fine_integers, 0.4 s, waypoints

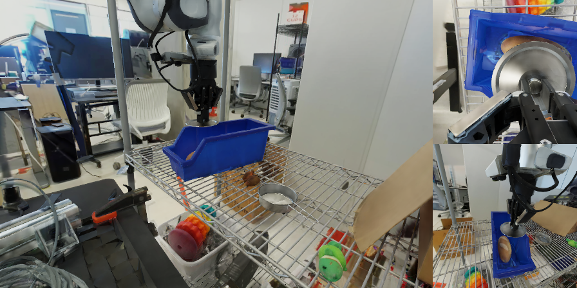R 581 281 176, 3 4 -100, 99 11 3, 18. Camera 231 -254 333, 56 75 -35, 80 -59 3
58143,28061,17641,-20924,-23371,-683,1805

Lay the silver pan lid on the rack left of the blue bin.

54699,43863,15812,-21197,-23299,-69,2
